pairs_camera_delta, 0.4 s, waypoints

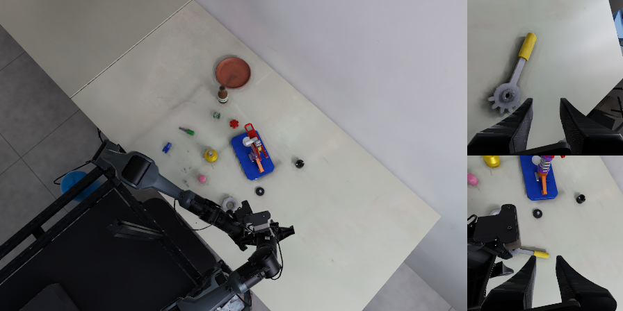R 106 220 1096, 10 -24 97, 96 -24 -16, 25. L 49 285 1228, 56 50 66, 29 63 -72, 35. Camera 1337, 0 -27 -96

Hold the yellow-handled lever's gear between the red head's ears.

R: position x=+0 y=+0 z=+0 | L: position x=+16 y=-19 z=+26 rotation rx=+27.9 ry=+3.0 rz=+16.3 grip=+1
